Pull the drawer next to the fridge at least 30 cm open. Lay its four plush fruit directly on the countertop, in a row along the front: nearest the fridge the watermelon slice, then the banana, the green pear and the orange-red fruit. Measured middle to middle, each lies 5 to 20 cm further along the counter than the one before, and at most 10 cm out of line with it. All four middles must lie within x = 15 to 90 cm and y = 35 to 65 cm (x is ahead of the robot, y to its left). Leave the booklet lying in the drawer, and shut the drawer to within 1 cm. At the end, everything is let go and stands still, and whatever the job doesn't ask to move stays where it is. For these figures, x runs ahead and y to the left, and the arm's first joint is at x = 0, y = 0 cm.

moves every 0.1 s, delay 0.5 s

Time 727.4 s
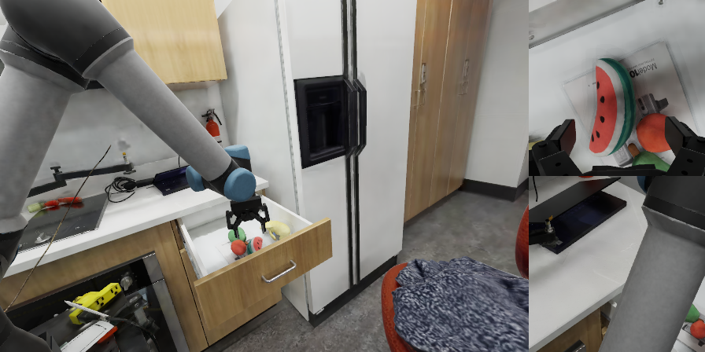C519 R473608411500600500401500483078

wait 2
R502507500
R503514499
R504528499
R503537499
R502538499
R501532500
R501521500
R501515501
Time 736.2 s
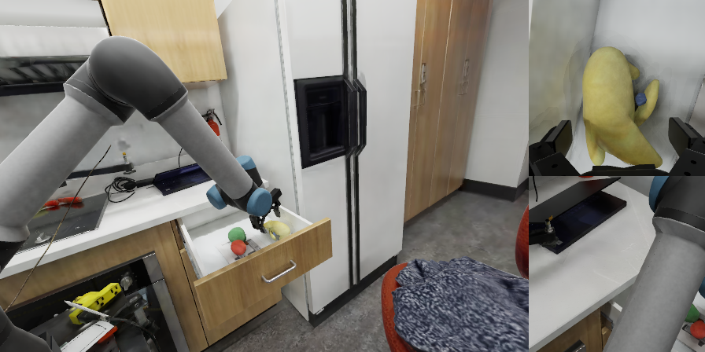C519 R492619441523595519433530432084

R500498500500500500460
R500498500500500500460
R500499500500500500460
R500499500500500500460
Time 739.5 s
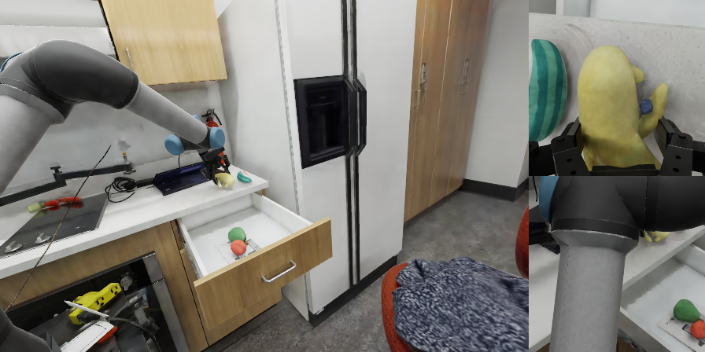C519 R440581492525595517426530440058

R499502500
hold
hold
hold
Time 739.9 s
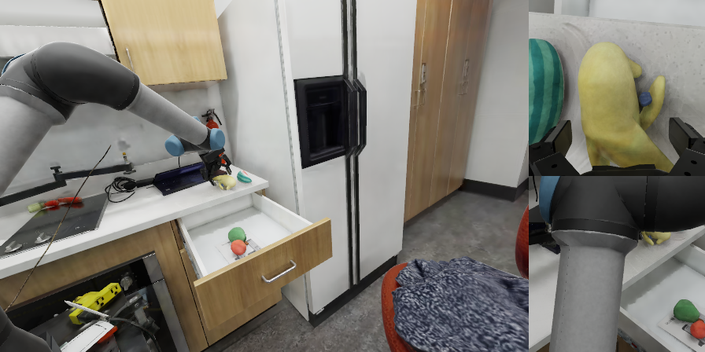C519 R440582492525595517426530440085

R498491499
R495481497
R493463487
R493452478
R505461456501502503500
R517479441501503505500
R526494430501505509500
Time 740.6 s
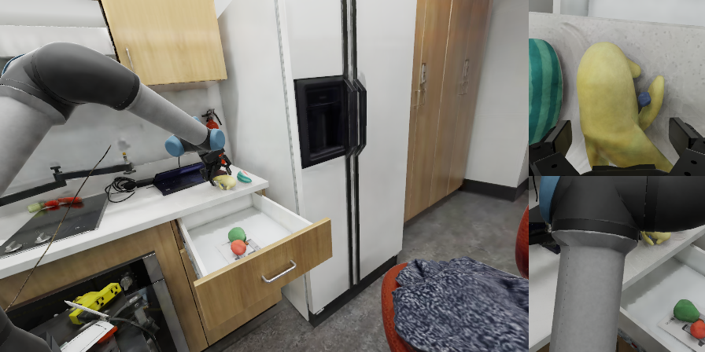C519 R440581492525596516426529440085

R527495431502506510500
R527500431502507512500
R527505431502507512500
R524520437502507512500
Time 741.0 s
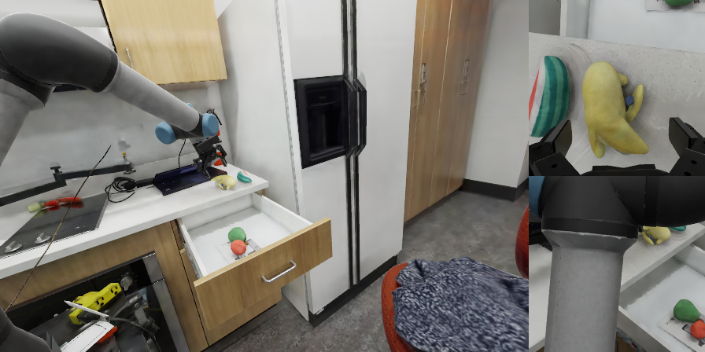C519 R439569482523596516424528441085

R522533443502507512500
R516551458502506511500
R512560470502506511500
R505566485502505508500
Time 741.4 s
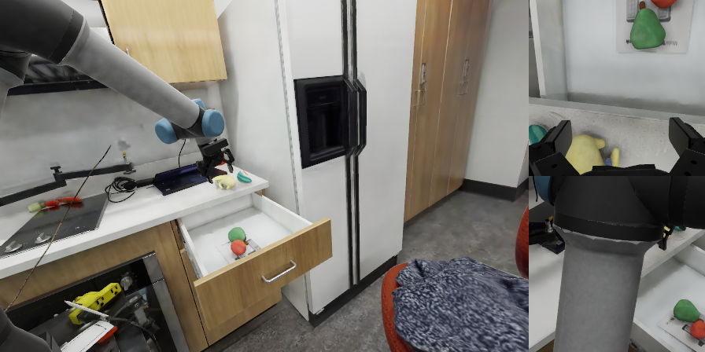C519 R448569456511598516417518447085

R502565493501504507500
R500550499500502503500
R500537500
R500516501
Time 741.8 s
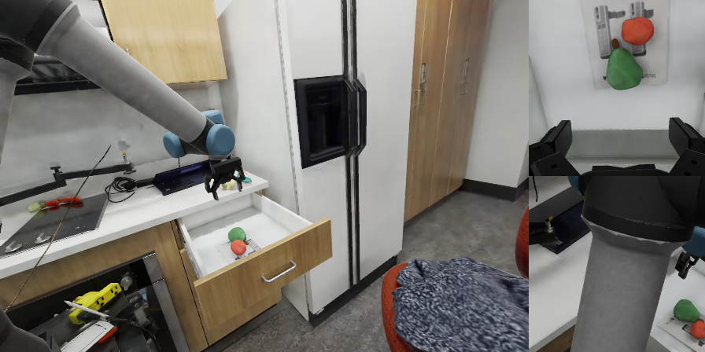C519 R455583437498598518411506455085

R500507500
hold
hold
R500506502
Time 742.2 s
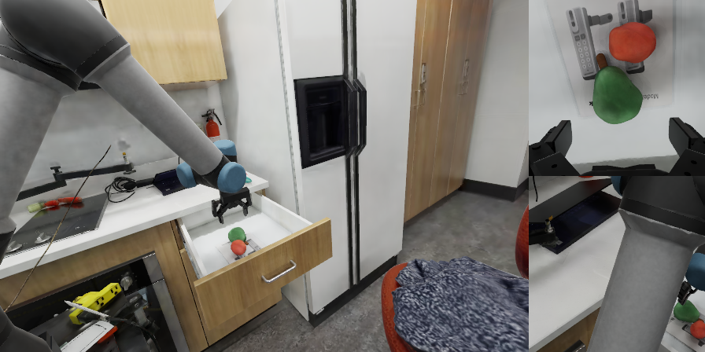C519 R456604435491598520409500459085

R499514503
R498528506501500501500
R497536508
R497536508
R497530507
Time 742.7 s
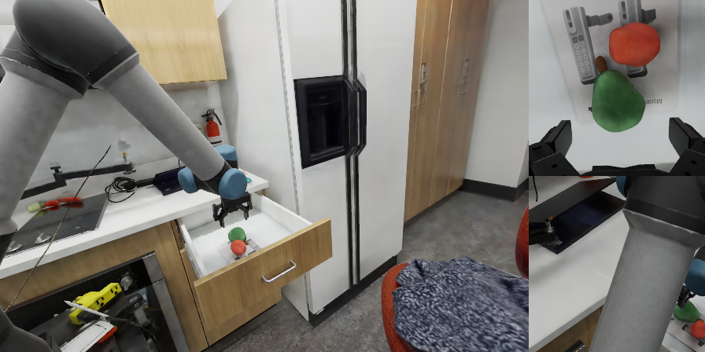C519 R456608435492598520409500459085

R498520505
R498514504
R499506502500499500460
R500502502500499500460
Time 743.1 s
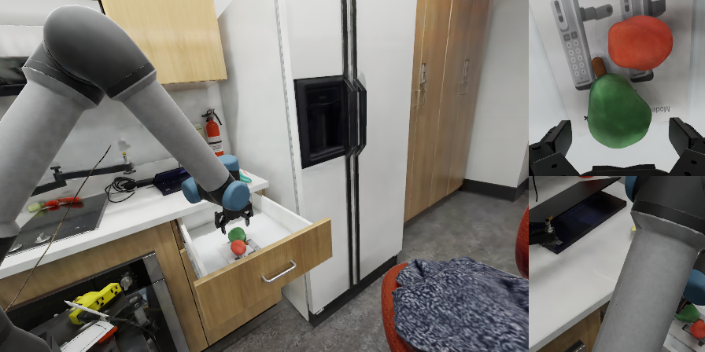C519 R455618437491597520409500459085

R501499501500500500460
R500498501500500500460
R500499500500500500460
R500499500500500500460
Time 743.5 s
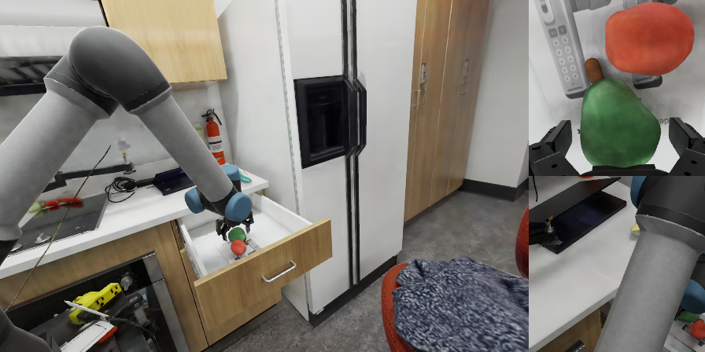C519 R454625438491597520409500459085

R501499500500500499460
R500499500500500499460
R501488499
R501478498
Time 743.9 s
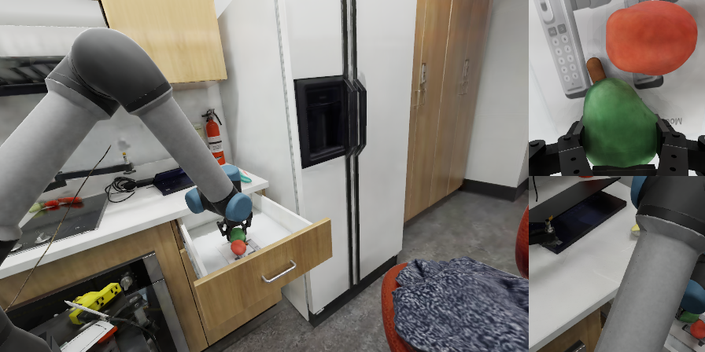C519 R454625438490597520409500458051

R503456495
R504442493
R504427492
R503424492
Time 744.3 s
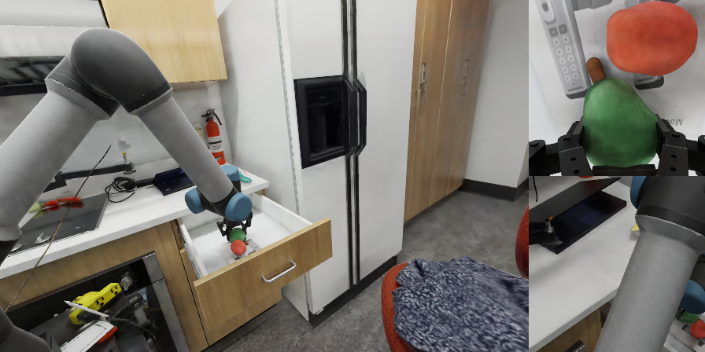C519 R454625438491598520409500458051

R498422498
R493423503
R481432520
R471440532
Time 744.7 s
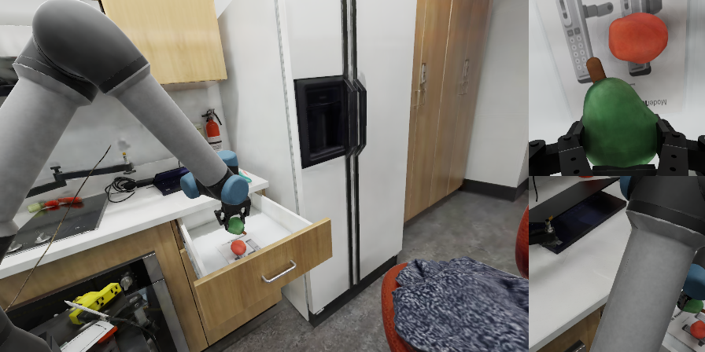C519 R455609436491598520409500458051

R459462548
R454477553
R450496558
R450503558
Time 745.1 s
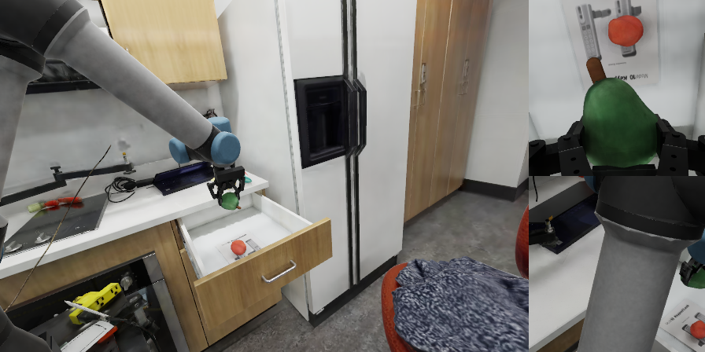C519 R454582436491598520409500458051

R451512558
R452516557
R464529543
R475538530
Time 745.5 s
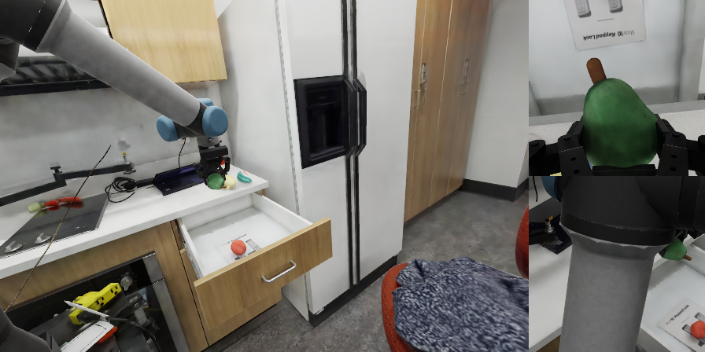C519 R439569453491598520409500458051

R490535513
R495524506
R500511501500500500534
R500507500500500500534
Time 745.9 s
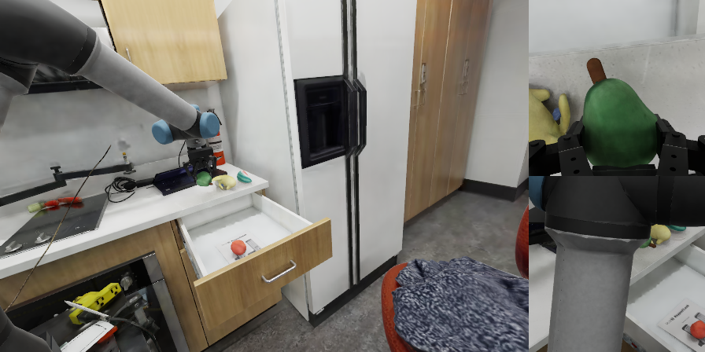C519 R422573474491598520409500458051

R500503500500500500534
R500503500500500500527
R500503500500500500514
R500502500
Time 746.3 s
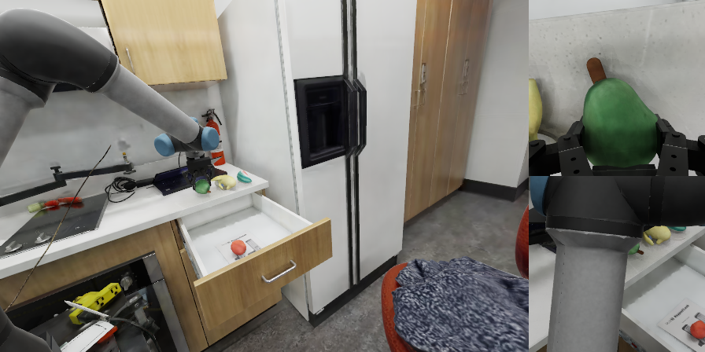C519 R418583479491598520409500458051

hold
hold
hold
R501491497
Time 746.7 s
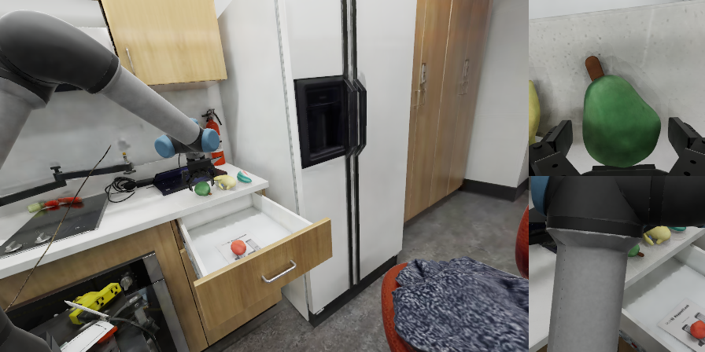C519 R418584479491598520409500458084

R502481495
R508462485
R514451477
R527461459501500501500
R536479446502499501500
R543494437503498502500
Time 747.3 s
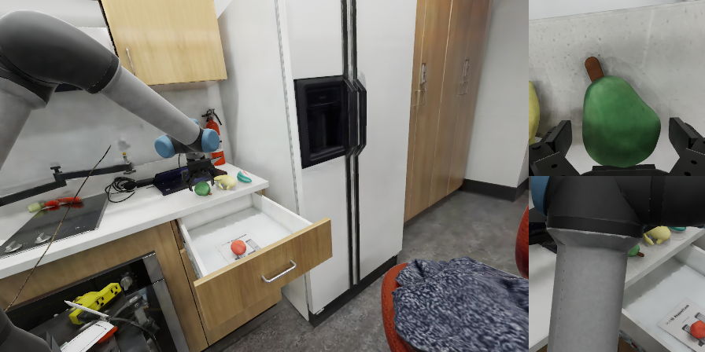C519 R418583479491598520409500458085

R543495437504498501500
R543497438504498502500
R543497437504498501500
R543501438504498502500
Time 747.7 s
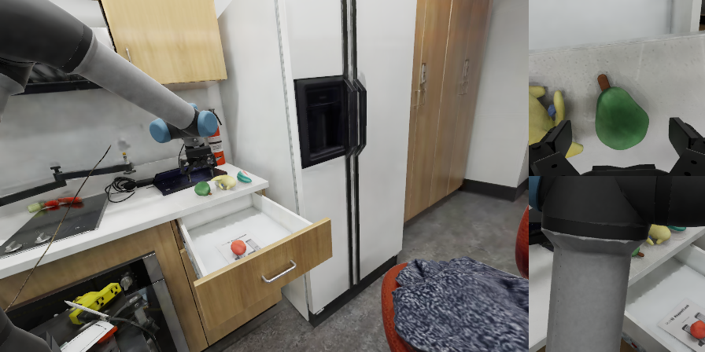C519 R424570469490597520409500458085

R543505438505498502500
R540519442505498502500
R538529445504497501500
R529548458503498501500
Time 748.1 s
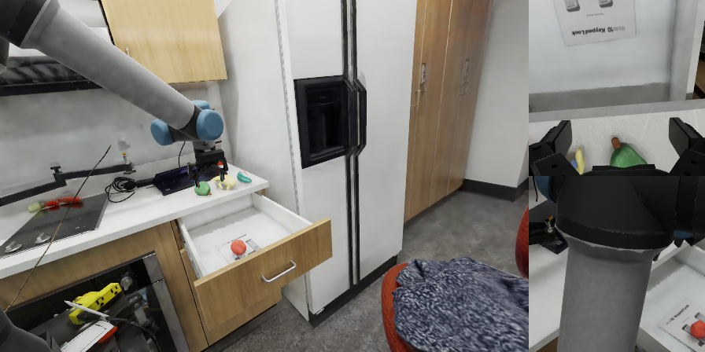C519 R439570445487596524410499456085

R523559469503498501500
R511568485503499502500
R505567494503499501500
R499552501
